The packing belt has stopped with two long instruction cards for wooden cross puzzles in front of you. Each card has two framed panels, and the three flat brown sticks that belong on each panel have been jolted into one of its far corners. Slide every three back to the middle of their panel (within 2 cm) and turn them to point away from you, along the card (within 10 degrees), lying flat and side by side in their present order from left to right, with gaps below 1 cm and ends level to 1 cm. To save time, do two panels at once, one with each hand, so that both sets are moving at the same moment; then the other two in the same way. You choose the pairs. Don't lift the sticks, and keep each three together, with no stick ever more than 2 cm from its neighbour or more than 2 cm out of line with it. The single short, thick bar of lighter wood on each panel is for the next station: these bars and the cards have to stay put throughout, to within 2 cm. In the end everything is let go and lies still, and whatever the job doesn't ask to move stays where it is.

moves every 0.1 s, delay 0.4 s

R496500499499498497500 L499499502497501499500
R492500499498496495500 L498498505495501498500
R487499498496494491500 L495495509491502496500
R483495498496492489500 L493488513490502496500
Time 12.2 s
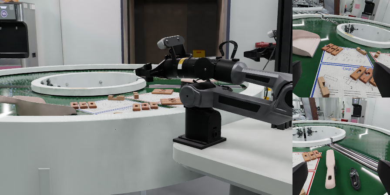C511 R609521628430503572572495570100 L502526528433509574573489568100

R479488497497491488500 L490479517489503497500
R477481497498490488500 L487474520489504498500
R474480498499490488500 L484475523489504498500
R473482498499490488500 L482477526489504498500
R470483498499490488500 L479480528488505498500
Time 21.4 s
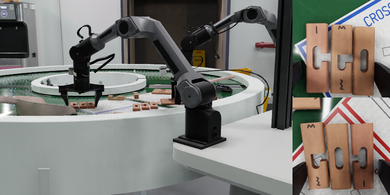C511 R529567606479598499498500600089 L439568586491591540598501520089

hold
R502501500500501500507 L501500501500499500507
R503501500500503500500 L503501501500498500500
R506501501500506500500 L507501503501495500500
R509502501500509500500 L511502504501493500500
R514503502500513500500 L517503506500489499500
R517504503500516500500 L521503508500487499500
R519504503500518499500 L524503508500486499500
R519504502500519499500 L524503508500485499500
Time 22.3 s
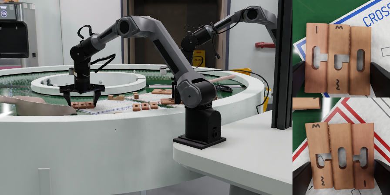C511 R530567606479598499502501600086 L440568587489591540597501523086

R520504502500519499500 L523504507500485500500
R520504503500519499500 L522503506500485500500
R520504503500518499500 L521503506500486500500
R519504503500518500500 L520504506500487500500
R519504503500518500500 L519504506500488500500
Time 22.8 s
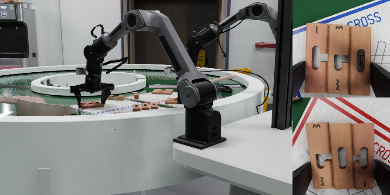C511 R536567607479598504526501597086 L449568590483591538591500541086

R518504503501518500500 L518503505500489500500
R513504502501512499500 L512503503499492501500
R512504502501510499500 L511504503499493501500
R512503502501509499500 L509503503499494501500
R512503502501509499500 L509503503500494501500
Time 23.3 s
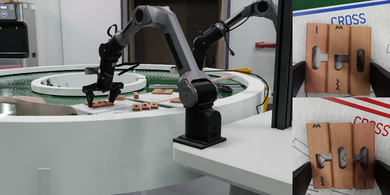C511 R543567608481598509550502587086 L457567593477591534582499557086

R510503501501507499500 L508503502500496501500
R509503501501507499500 L508503501499496502500
R510503501501507499500 L508503502499496502500
R509503501502506499500 L507503502499497502500
R508503502502504499500 L505502501
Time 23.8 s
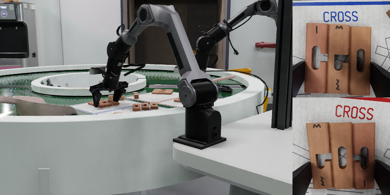C511 R547567609483598511563502578086 L461567594474591532576498565086

R507502501502503499500 L505502500499498502500
R506502501 L503502500
R505502501 L502502499
R504502501 L500502499
R504502501 L500502499
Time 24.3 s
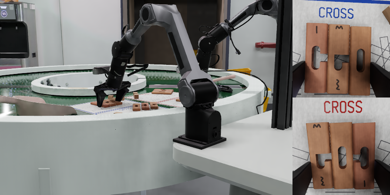C511 R549567609484598512569502572086 L464567595473591531572498570086

R504502501502499499514 L500502499499502502514
R504502501502499499514 L500502499499502502514
R502502501501499499508 L499501499499501502509
L498501499
L498501499
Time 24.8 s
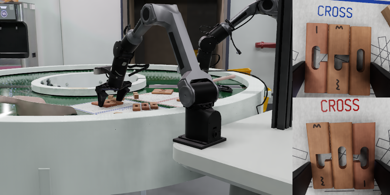C511 R549567609485598513570501571092 L464568595472591530571498570091

hold
hold
hold
hold
hold
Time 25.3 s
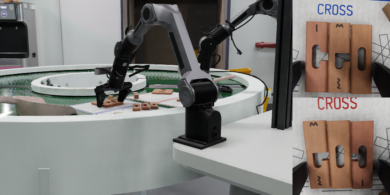C511 R550567609485598514570500572099 L464568595471591529572500570099

R499493499 L500493501
R499486498 L501486501
R497480503501499501500 L501478500
R494477507501498501500 L501471501
R489477518502495501500 L505469499500503500500
R485478529503493501500 L509471496499506499500
R488485524503495501500 L509480496498506499500
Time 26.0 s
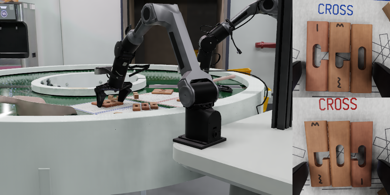C511 R550565609485598514569500572099 L464566594471591529571501570099

R487489526503494500500 L514485491497510499500
R485493529503493500500 L519488486496513498500
R486494528503494500500 L519491487495513498500
R484494530503493501500 L522495484494514497500
R481494532503492501500 L524497480494515497500
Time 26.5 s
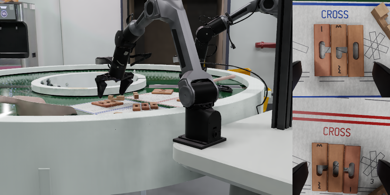C511 R544556618481597517562499578099 L466557593473592529575501566099

R483495529503493501500 L522499482494513497500
R482495530503493501500 L524500482494515497460
R481494533503492502500 L526502480493515496460
R483494528503493502500 L524503483494514496460
R482494531503493502500 L526505482493515496465
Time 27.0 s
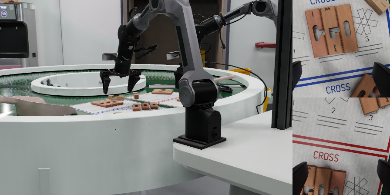C511 R537554632478596520551494586099 L475554585480594528587504548092

R479494533503492503500 L529506481493516495478
R481494529503493503500 L526506483493514495492
R483495527503493503500 L525507484493514495500
R484495524502494503500 L524508485494512495500
R484494522502495504500 L523509485494511495500
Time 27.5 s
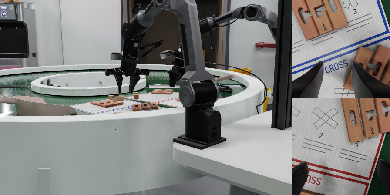C511 R530554644476595522542490590099 L482553578487596525595505532033

R486493519502496504500 L521509487494510495500
R489492514501497504500 L518508490495508496500
R490493511501498504500 L516509491495506496500
R491493510500499504500 L515510492495505495500
R491493509500499504500 L514511492495505495500
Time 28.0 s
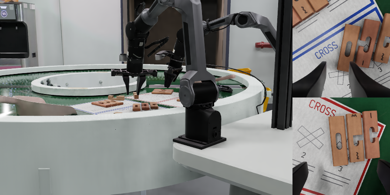C511 R525556654474594522533487594099 L489554573492597521599505516032

R492493508501499504500 L514511492495505495500
R492493508501499505500 L515511492495505495500
R491492508501499505500 L515510492496505495500
R491490508501500506500 L513509494496504495500
R491487506501501506500 L511508495496502496500
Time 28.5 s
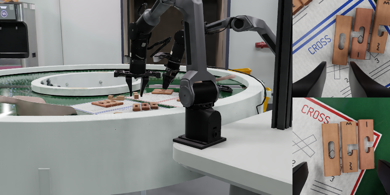C511 R524558657473594522529486595099 L491555570494598519599505509032

R491486504500501506500 L510507497497501496500
R491486504500501506500 L509507497497501496500
R492486503500501506500 L508507497497501496500
R493486503500501506500 L508507497497500496500
R494488503500501505500 L507507497497500496500
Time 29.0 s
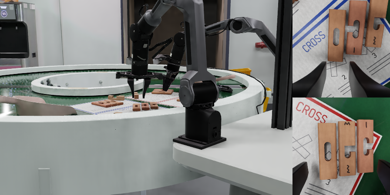C511 R523560659474594522527485595099 L493556569495598518600504505032

R495489502501501504500 L505506497497500497500
R496490501501500503500 L503505498498501498500
R498493500 L502503499
R498496500
R499498500
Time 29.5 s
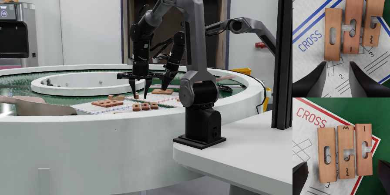C511 R522559659471593522528487595099 L495557569497599517600502505032

hold
hold
L500503495499501500500
L500505490498502500500
L500510487496502500500
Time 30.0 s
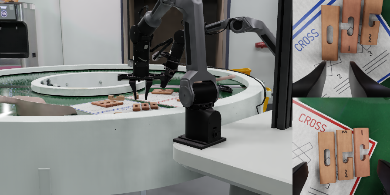C511 R521557660469593522529486595099 L495558568498599516600501504032

L499513488495501500500
L497510492497500501500
L496511493497499501500
L495511494
L495511495498499501500
L495507497
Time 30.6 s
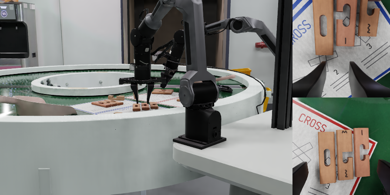C511 R521557660469593522529486595099 L497561565500599511600499502032

L495507498
L495507498499499502500
L495509498
L495507499
L495505500
